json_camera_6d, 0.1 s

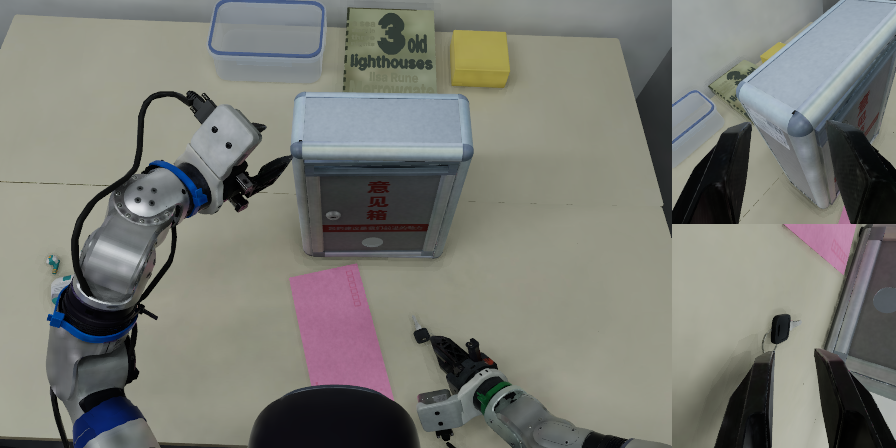R 144 173 858, -44 -36 83, -30 -81 -51, 20. L -71 -86 676, 63 -44 64, 65 75 -13, 39. Camera 870, 0 -48 -88
{"right": {"position": [0.144, 0.173, 0.858], "rotation": [-0.847, 0.472, -0.245, -0.302, -0.807, -0.508], "gripper": 0.020}, "left": {"position": [-0.071, -0.086, 0.676], "rotation": [0.422, -0.499, -0.757, 0.653, 0.746, -0.128], "gripper": 0.039}}

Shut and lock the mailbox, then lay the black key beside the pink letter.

{"right": {"position": [0.144, 0.172, 0.843], "rotation": [-0.844, 0.472, -0.256, -0.295, -0.806, -0.513], "gripper": 0.020}, "left": {"position": [-0.071, -0.086, 0.676], "rotation": [0.422, -0.499, -0.757, 0.653, 0.746, -0.128], "gripper": 0.040}}
